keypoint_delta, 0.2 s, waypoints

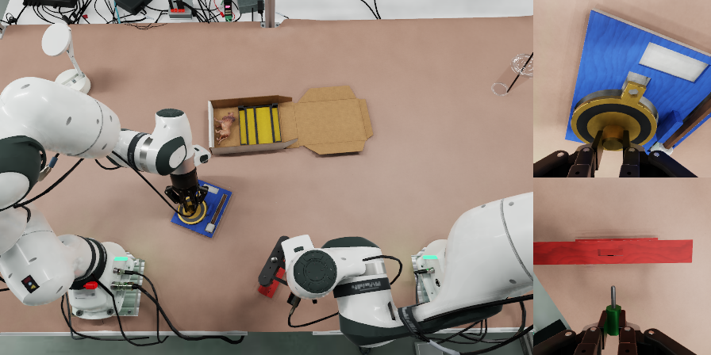R 82 887 30, 1 100 0, 48 -1 88, 16. L -262 1000 260, -1 86 -51, 100 0 -1, 24. Camera 1037, -1 94 34, 100 1 0

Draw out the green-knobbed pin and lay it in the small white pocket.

R500500499507500514492500487 L503506501475501501522501500
